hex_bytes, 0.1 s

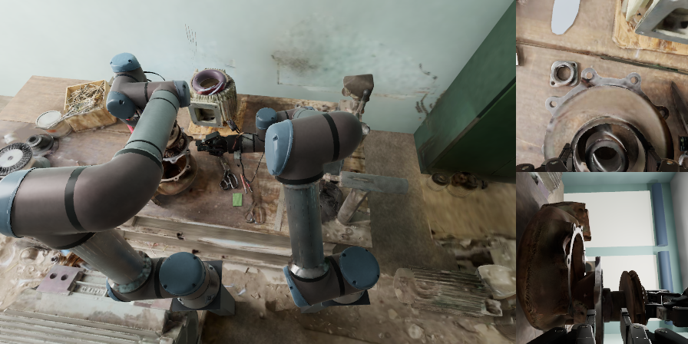R -249 862 649, -100 2 -3, -2 -100 4, 28. L -381 806 666, 5 100 -4, 100 -5 2, 72. Camera 1009, -2 85 52, 100 2 0

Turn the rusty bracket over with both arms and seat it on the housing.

7F9802801800800800ACE800800800800800800A31
